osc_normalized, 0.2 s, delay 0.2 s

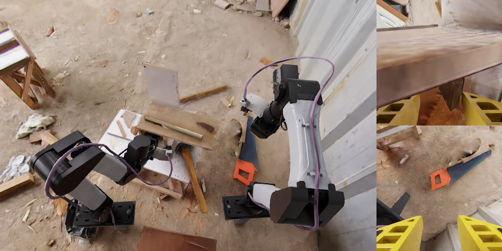R 199 -277 510, 24 7 -97, 74 -66 13, 35. L 280 84 323, 82 -34 -46, -43 17 -89, 42. Camera -174 -24 1132, 53 -3 -85, -5 -100 0

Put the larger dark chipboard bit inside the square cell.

[0.000, 0.000, 0.000, 0.000, 0.000, 0.000, 0.26, -0.071, 0.042, -0.020, 0.028, 0.035, 0.012, 0.17]
